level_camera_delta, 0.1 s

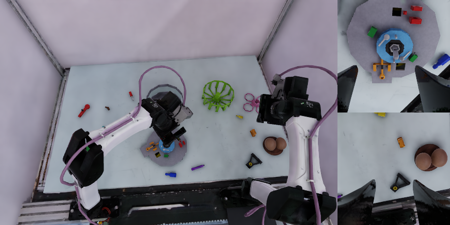R 364 708 368, 8 86 50, 99 0 -16, 51. L -28 815 353, 26 95 15, 53 -1 -85, 83. Camera 923, -1 87 49, 100 1 0

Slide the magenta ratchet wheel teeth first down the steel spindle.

R500500500500500500501 L453480524498478503486
